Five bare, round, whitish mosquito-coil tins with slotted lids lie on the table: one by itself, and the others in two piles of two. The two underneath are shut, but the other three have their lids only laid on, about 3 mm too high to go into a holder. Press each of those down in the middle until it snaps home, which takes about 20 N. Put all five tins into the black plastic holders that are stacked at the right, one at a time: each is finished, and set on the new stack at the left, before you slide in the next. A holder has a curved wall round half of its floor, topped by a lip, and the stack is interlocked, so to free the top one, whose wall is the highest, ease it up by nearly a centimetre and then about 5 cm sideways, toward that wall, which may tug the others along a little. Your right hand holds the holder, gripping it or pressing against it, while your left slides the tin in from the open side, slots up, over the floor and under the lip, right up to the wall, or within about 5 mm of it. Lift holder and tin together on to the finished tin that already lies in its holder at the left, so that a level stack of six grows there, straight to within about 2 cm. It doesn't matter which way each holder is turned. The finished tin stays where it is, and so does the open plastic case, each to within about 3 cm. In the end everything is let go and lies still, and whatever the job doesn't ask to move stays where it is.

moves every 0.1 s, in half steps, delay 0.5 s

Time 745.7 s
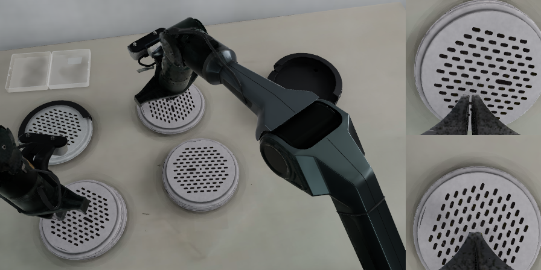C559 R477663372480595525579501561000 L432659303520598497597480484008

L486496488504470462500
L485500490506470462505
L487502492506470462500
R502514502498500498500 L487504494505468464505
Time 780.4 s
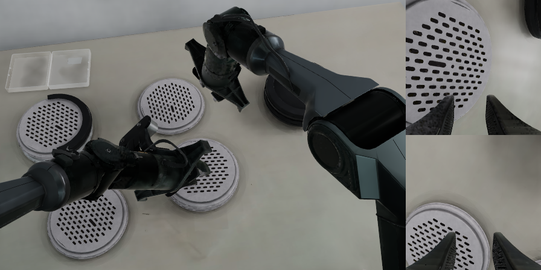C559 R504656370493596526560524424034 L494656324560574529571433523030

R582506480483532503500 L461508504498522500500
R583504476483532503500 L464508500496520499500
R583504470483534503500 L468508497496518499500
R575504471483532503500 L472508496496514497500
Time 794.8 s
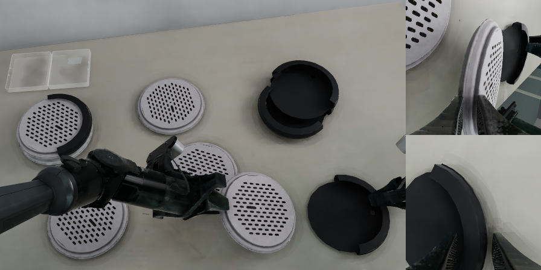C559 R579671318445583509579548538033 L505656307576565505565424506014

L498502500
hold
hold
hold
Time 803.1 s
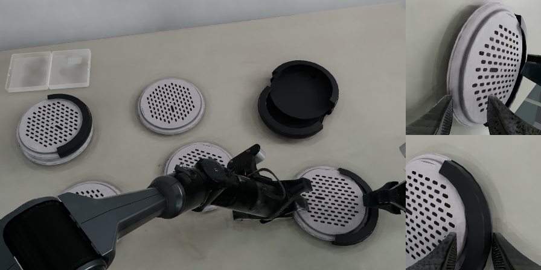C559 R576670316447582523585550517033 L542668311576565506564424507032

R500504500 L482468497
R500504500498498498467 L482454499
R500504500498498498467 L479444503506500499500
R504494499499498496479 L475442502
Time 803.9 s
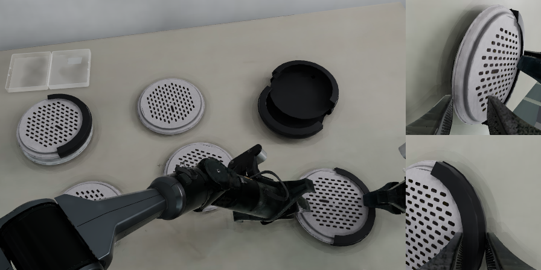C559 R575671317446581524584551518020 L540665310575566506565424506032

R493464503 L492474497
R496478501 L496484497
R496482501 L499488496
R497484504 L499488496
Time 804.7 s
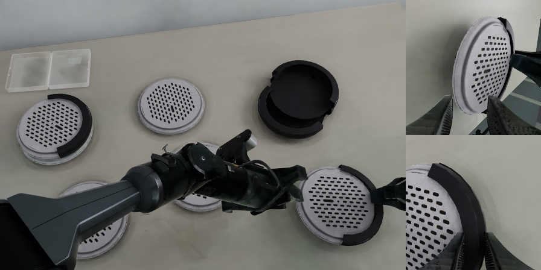C559 R576665316448582523585549517020 L535655310575566507565425506032

hold
hold
hold
hold
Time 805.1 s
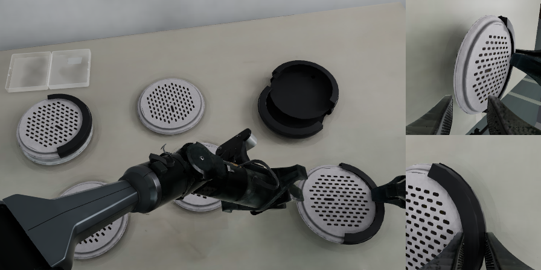C559 R576663316447582523585550518020 L535653309576565507565424506032

R500514500500504500490
R502526500500508500490
R502534500500512500490
R500538500500512500490
R500534498500510500490
R500530498500510502490
R500522498500508502490
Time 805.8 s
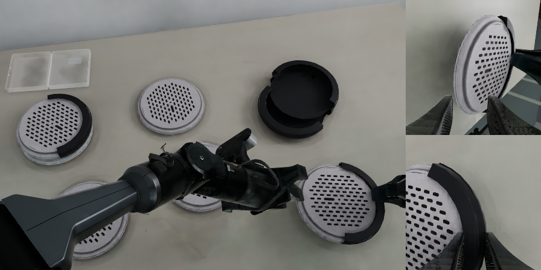C559 R576664316448582524585549518020 L535653309576565507565424506032

R501516496498506502490
R501512496498504502515
R499510496498504502515
R499510496498504502511
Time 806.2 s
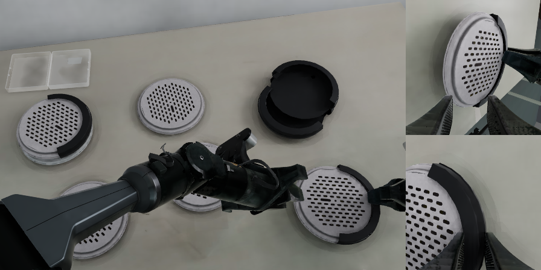C559 R576668317449582526586548515020 L535653309576565507565424506032

R499510496
R501510496
R503508496
R504502503500494498500 L497522504
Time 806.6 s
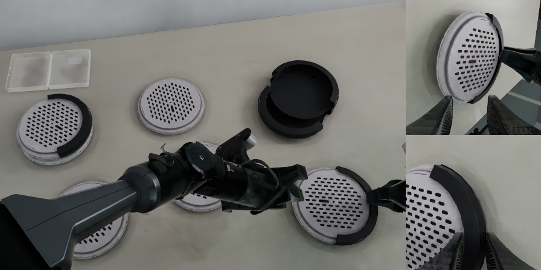C559 R576669317450582527586548514033 L535653309576565507565424506032

R505496509500486498500 L495546507500504500500
R498494512500482498500 L498566512
R488494510500480500500 L502584512498504500500
R485496504500486500500 L519576507
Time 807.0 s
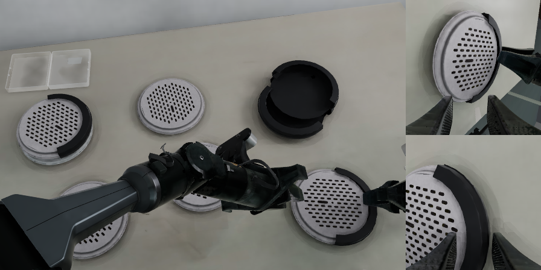C559 R576670316449582527586550512033 L535653309576565507565424506032

R486496500500492502500 L534560505
R492496499 L544532503
R490496498 L546514501
R488496498 L541508498
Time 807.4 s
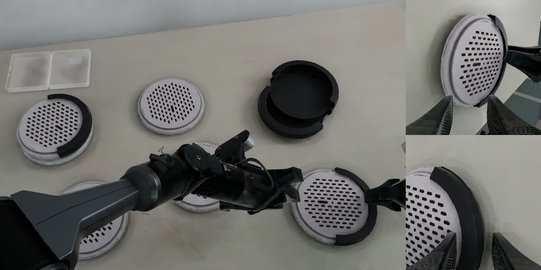C559 R576670318448582524585549517033 L534662311576565506565424503032

R488496498 L532510501
R492502499 L520514501
R496508499 L512516502
R498512500 L500510502
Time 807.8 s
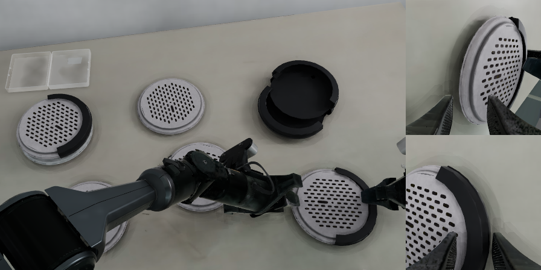C559 R575670318448582523585549518033 L539666312577564505564423503032

R500516500 L494506501
R500510500 L486498500
R500504502 L482488497
R500504500500498498466 L480472499
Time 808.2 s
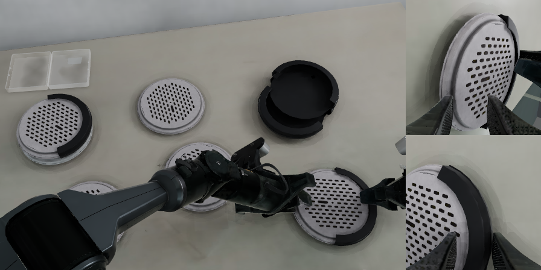C559 R575670318447582523585549519033 L542666312577564505564423503032

R500504500498498498466 L477462503
R502496498498498498478 L476458500
R502482498499498496478 L474456498
R502460498499498496479 L474458496
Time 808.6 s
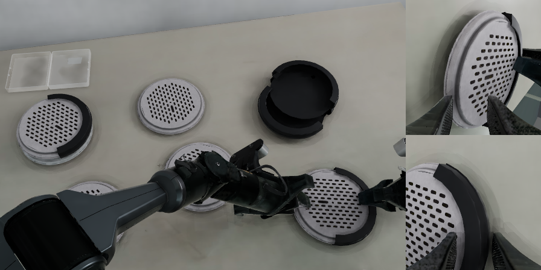C559 R575671318447582523584550520033 L541666311576565504565424504032

R502438500 L474458498
R498446502 L482472497
R495464503 L492488499
R494480501
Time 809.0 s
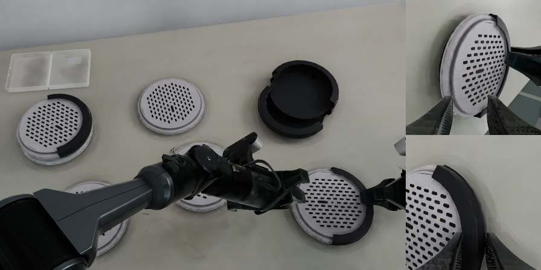C559 R574671318446581523584550519022 L537659311576565505565424502032

R495484503 L500504498
R497484504
R497484504
R497486504
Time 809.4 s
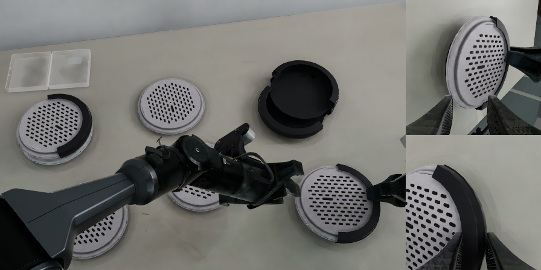C559 R575665317448582522585549518022 L534653311576564505564424503032

R498492502
R498496500
hold
hold
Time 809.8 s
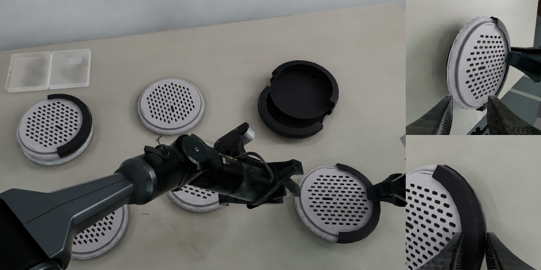C559 R575664318448582522585549520022 L534653311576564505564424503032

hold
hold
L484504483495486507500
L470504469492474513500
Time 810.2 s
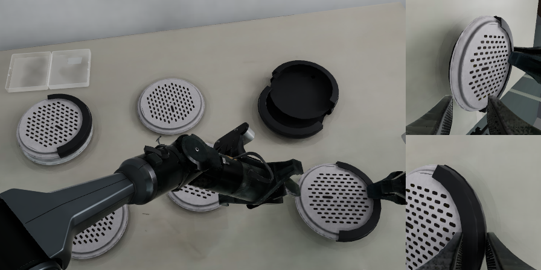C559 R575663318447582522585549520022 L534653311576564505564424503032

L457500465492462515500
L455492467496456516500
R472494508 L448488470498454512500
R443488516500502502490 L443488473501454508500
R447492514 L460488486503468505500
R441492515499508504490 L465488491506472501500
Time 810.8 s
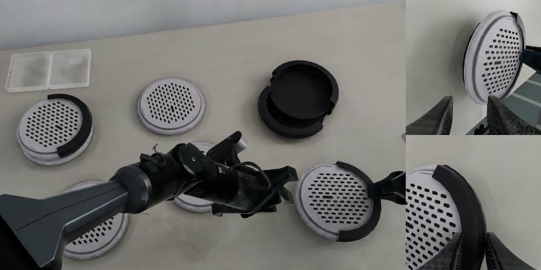C559 R575663318447582522585549520022 L529655306571570509569429514032

R434490520502510502490 L465488493506472499500
R423486525502510500490 L459490488506470499500
R440490519500510502490 L469488493507476497500
R440488521500510502490 L467488493507476495500
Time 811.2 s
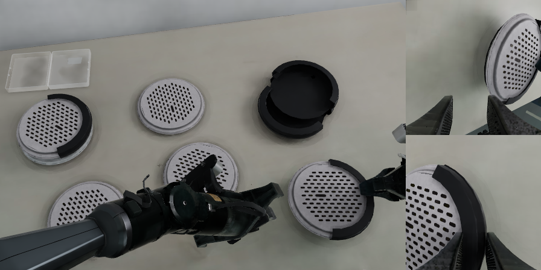C559 R568661319447582521584549522022 L520654300562575522568434532032

R434488522500510500490 L461488492509474495500
R423486525500510500490 L455490489509470493500
R440490519500510502490 L464490495507474493500
R442490521500512502490 L466486495508476489500
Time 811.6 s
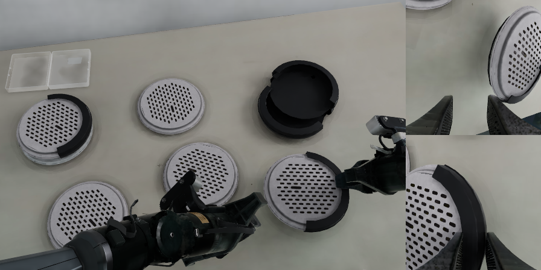C559 R556659322447582522584549521022 L513654296557576532563435542032

R435490526502510500490 L465482493510480487500
R426488531502512500490 L461482490512478486500
R445488530504512501490 L471482493510482489500
R442488534504512501490 L478482497510486489500
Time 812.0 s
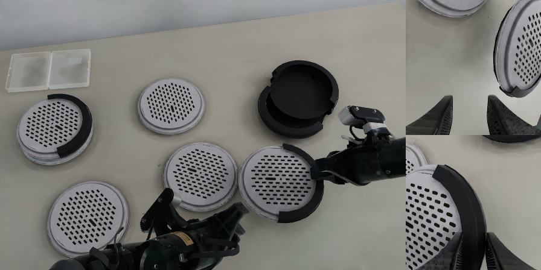C559 R545657325447582522585549520022 L507654293553575540557434548032

R436488535504510501490 L480480499510486487500
R424490537504512501490 L478480497508486487500
R443496532502512502490 L484480500508490489500
R442498534502512502490 L490482502509492491500
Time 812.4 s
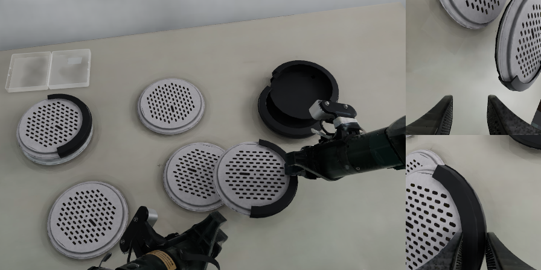C559 R533656327448582522585549518022 L500653290552571548549429551032

R434500536502510500490 L491482503509494491500
R423498539502512500490 L490482500510494489500
R442498536504512501490 L494482501507494491500
R442500534504510499490 L497484504507496493500
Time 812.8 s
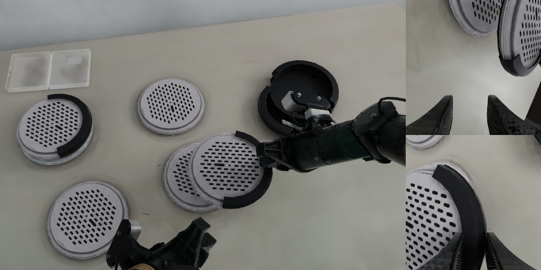C559 R522654329448582524585549517022 L497652289551568552542427554032

R434502534504508499490 L501486506507498495500
R423500539504508499490 L501488506507498497500
R442500534504508499490 L503488507507500497500
R442498536506508499490 L503486507507500497500
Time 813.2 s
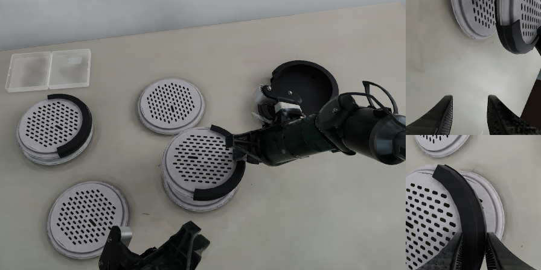C559 R510654332448582524585551513022 L495652288552566555538425554032

R434498536506508499490 L501490506
R421496540506510501490 L501492504
R438496535506508501490 L500496502
R438494535508508501490
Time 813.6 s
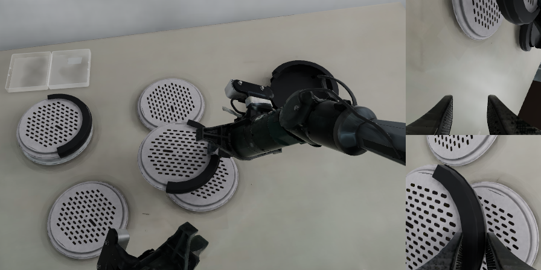C559 R499654335448582524586550512022 L495651288552565556537424553032

R429494538508508501490
R419492542508508503490
R434490536508506503490
R434490534508506503490
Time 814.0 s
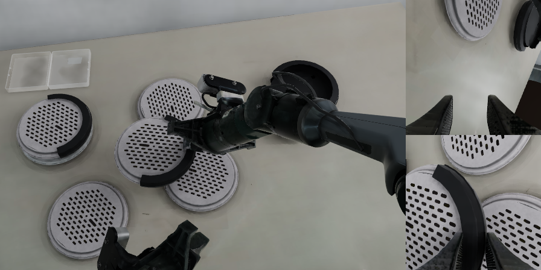C559 R487655338450583525586549510022 L495650289553563557536423552032

R428492533506506503490
R416492536506508503490
R433492528506506503490
R431490528506506503490
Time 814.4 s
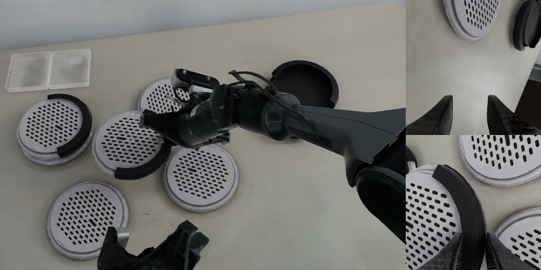C559 R476655342451583527587549508022 L495650289553563557537422552032

R424488531506504503490
R416486536505506505490
R412486533505506505490
R410486533505504505490
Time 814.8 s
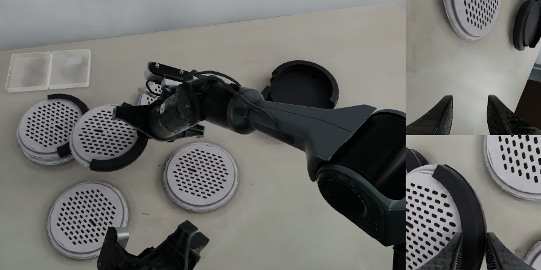C559 R465655345452583528587549506022 L495650289553563557537422551032

R429488528505504505490
R433488526505504505490
R429486528505504505490
R435494526505504505490
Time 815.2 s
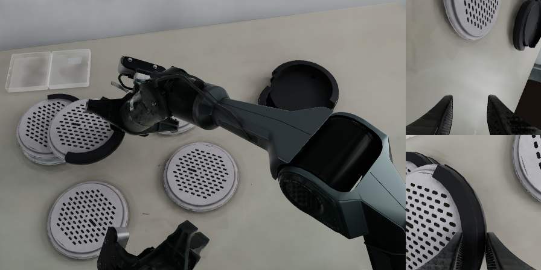C559 R453655349453583529588548504022 L495650289553563557537422551032

R448506520505504505490
R469516516505502505490
R482518513505502505490
R488506514507500507490
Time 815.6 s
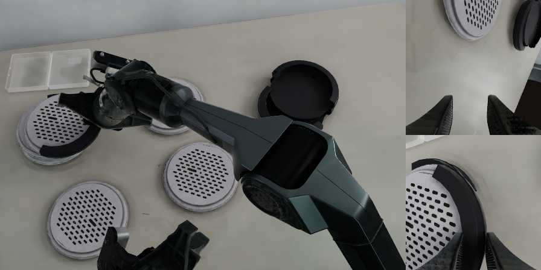C559 R441655352454584530588548503022 L495650289553563557537422551032

R490504515507500505490
R492504513505500505514
R492502511505500505514
R492502511505500505511
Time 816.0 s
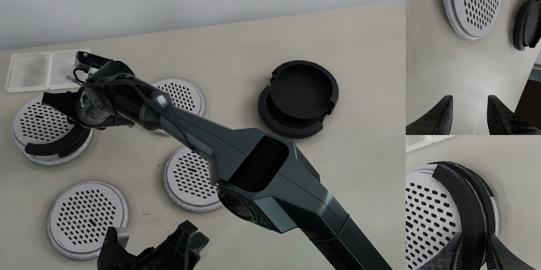C559 R436658353454584530588547501022 L495650289553563557537422551032

R492502511505500505500
R497506508
R499508504
R507498497
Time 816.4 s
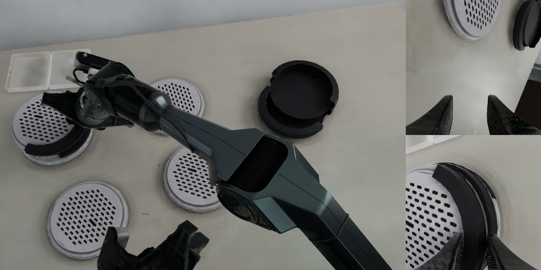C559 R436658353454583531588548502034 L495650289553563557537422551032

R511484494
R513476494
R511466494
R509466495
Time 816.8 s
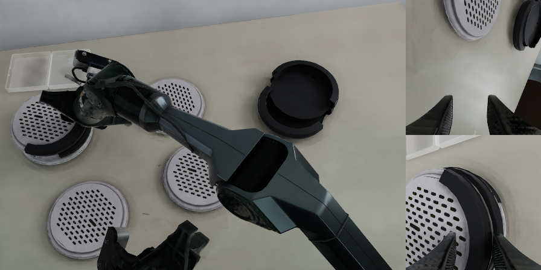C559 R434658354452581532586550502034 L495650289553563557537422551032

R507466495
R507468495
R507468495
R507470495
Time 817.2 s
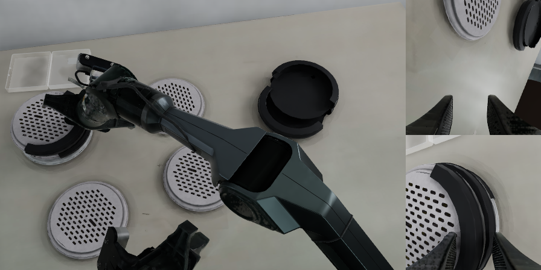C559 R437657353453582532587549502034 L495650289553563557537422551032

R504474499
R502480500
R500482500
R500482500
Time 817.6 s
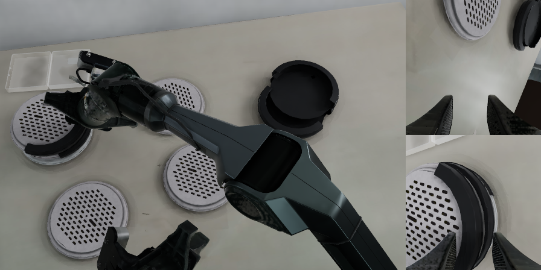C559 R438655352453582532587549502034 L495650289553563557537422551032

R498482500
R498482500
R500486500
R500490500
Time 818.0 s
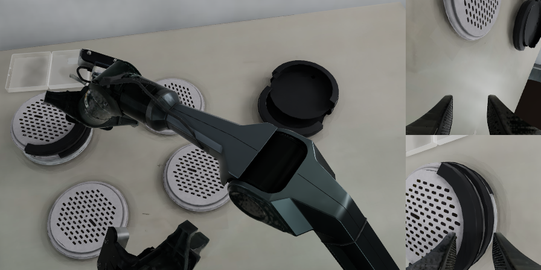C559 R438654351453582532587549502034 L495650289553563557537422551032

R500496500
hold
hold
hold
R523502520501500494500 L499506504500498502500
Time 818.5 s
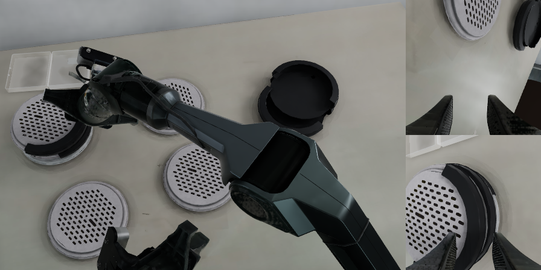C559 R438652352452581532587550503034 L495650289553563557537422551032

R547504540503500490500 L497508510
R543504537501500492500 L497508508
R556504543502502490500 L496512512498496502500
R564506544502500488500 L496516514497494504500
R574506548502500486500 L495520517497492504500
R559506539502500490500 L498516514497494504500
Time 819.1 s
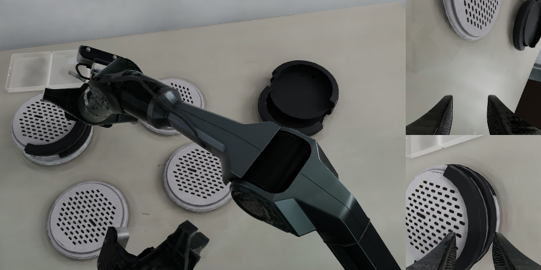C559 R440652353453582533587549504034 L495650289553563557537422551032

R563506538502500490500 L497514518498492502500
R567506537502498488500 L497516522498492502500
R576506542502498488500 L494518525495490503500
R560504533500498490500 L495514521496490501500
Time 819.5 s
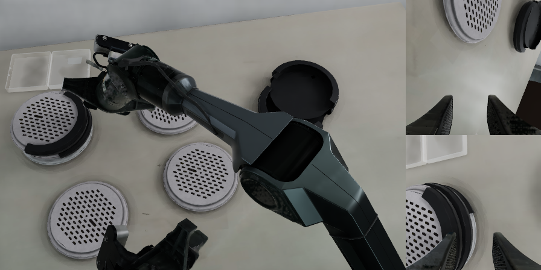C559 R449652361457583534590544506034 L494651290552564557538423551032

R564504532499500492500 L497516520498492502500
R568506531498498490500 L495522521495492503500
R578506534500498490500 L492524525495490503500
R561504526497500491500 L495518521498492502500
